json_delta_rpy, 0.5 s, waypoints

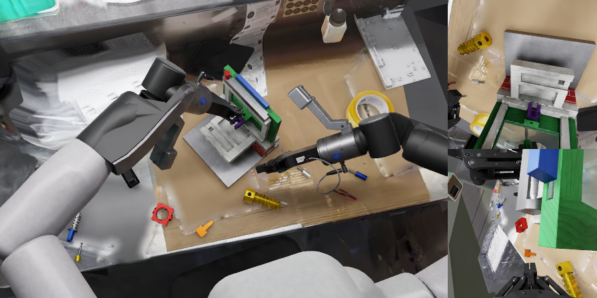R 325 -101 150, 15 85 -51, 31 -53 -79, 0. L 458 -90 183, 2 -55 -84, 87 43 -26, 10. Camera 108 61 1099, 29 -10 -95, -34 -94 0

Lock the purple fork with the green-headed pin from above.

{"right": {"position": {"x": -0.1, "y": 0.0, "z": -0.1}}, "left": {"position": {"x": 3.8, "y": -18.2, "z": -14.2}, "rotation": {"roll": 7.2, "pitch": -13.4, "yaw": -5.8}, "grip": 0.00}}
